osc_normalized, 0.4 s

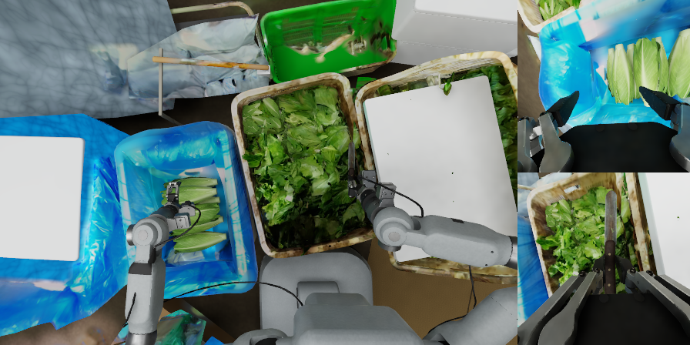R 451 -54 567, 40 12 -91, 3 -99 -12, 21. L 388 538 521, 32 2 -95, -95 -5 -32, 99. Camera 440 194 1684, 2 6 -100, 0 -100 -6

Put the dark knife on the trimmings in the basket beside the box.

[0.075, 0.243, -0.184, 0.008, 0.006, 0.131, 1.00, 0.000, 0.000, 0.000, 0.000, 0.000, 0.000, -1.00]
